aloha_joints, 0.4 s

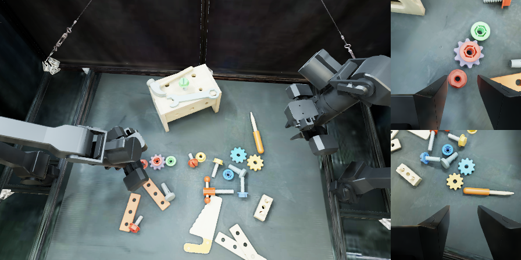R joints -27 71 71 -79 -16 -53, 109 -260 193, -9 33 -94, 97 25 -1, 33. L joints -13 81 47 -36 -13 -29, 50 167 66, 24 -34 -91, -83 -56 -1, 36. Camera -182 -18 793, 43 2 -90, 5 -100 0
[-0.234, 1.406, 0.821, -0.620, -0.223, -0.506, 0.42, -0.463, 1.239, 1.247, -1.377, -0.284, -0.923, 0.39]

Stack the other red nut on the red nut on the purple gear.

[-0.221, 1.410, 0.856, -0.734, -0.185, -0.571, 0.46, -0.463, 1.239, 1.247, -1.377, -0.284, -0.923, 0.39]
